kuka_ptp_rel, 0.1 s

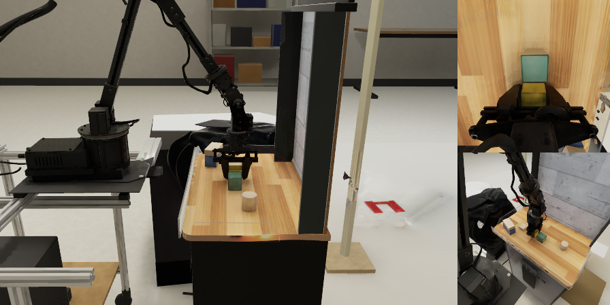R joints 3 20 36 0 34 -83, 274 11 20, 0 -1 -100, -100 8 0, 30. Camera 198 -774 359, 7 94 -35, 100 -8 0

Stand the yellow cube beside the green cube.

GRIP(45.1)
